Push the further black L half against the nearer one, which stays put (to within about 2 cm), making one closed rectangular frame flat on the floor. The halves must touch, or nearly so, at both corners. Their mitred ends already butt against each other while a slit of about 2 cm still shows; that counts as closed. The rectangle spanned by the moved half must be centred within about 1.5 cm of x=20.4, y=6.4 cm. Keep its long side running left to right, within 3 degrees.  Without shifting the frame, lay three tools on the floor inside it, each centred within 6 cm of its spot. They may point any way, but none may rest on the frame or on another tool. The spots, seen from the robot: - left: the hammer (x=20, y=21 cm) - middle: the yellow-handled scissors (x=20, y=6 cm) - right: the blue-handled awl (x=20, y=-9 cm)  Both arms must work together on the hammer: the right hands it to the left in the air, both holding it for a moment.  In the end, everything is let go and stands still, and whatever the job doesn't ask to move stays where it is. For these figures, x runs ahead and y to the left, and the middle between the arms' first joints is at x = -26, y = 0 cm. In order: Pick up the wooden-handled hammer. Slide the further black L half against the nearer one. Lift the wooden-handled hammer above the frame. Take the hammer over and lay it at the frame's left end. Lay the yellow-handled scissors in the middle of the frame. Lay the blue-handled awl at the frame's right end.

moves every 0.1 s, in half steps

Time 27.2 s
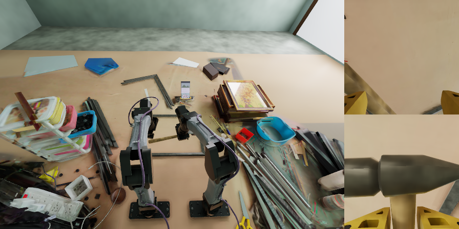C550 R516688365488597520519522404018 L475676365511595530519468593060

R460502553514538508490 L542512512497452489500
R465510548511530505490 L540530513496460491500
R473514544509520505490 L533542522499470496500
R478514541510514503490 L525550530502478501500
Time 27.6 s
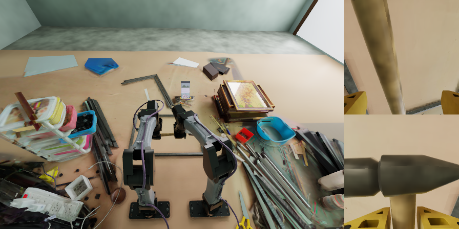C550 R513688367489597523507524403018 L483679364512595529502470595060

R481512536510508503490 L517550534503484503500
R481512536510506503490 L515552535503488505500
R481514536510504503490 L510552532501492504500
R479514536510504503490 L508552529499492504500
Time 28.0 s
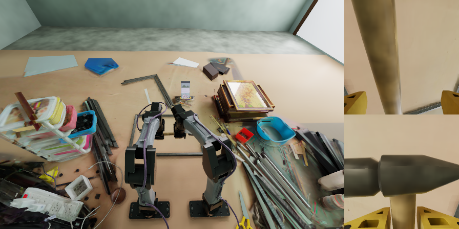C550 R513688367490597524504524403018 L486682367512594531499469595060

R482510532510502503490 L505548526498494506500
R487504525510502503490 L504544524498494506500
R493496519510500503490 L501538519498496506500
R496494513506500502490 L498534516496496505500
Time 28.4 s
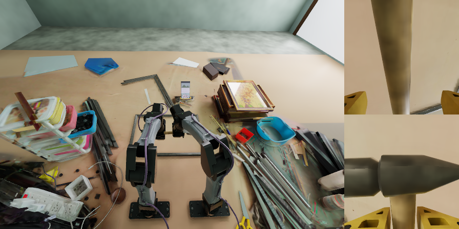C550 R511690371489596527503528404018 L487685368512594532498468595060

R498496506 L496532515496496505500
L496530513496496505500
L496530513496496505500
R501504496 L496528513496496505500
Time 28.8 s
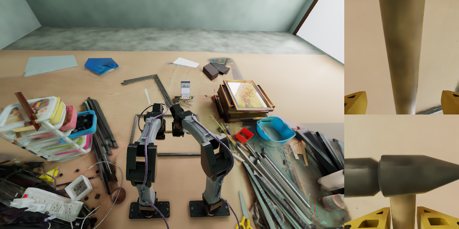C550 R511689371489595528503529404018 L487686369511594531498469595060

R501504496 L497524512499496504500
R501502496 L500512508
R501502496 L498502506
R501502496
